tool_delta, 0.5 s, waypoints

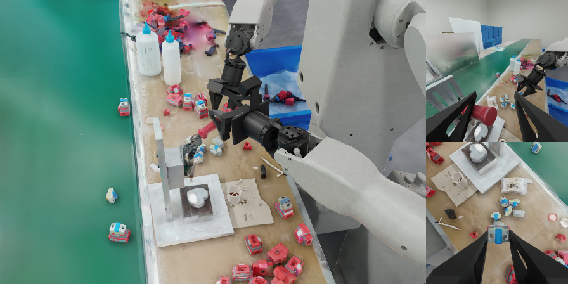R 26 905 1023, -25 87 -43, -87 -1 50, 37. L 28 698 812, -63 16 76, 77 3 63, 70. Camera 1027, 0 71 71, 100 0 0

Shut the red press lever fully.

R515452508510500484494 L450540491497498497501
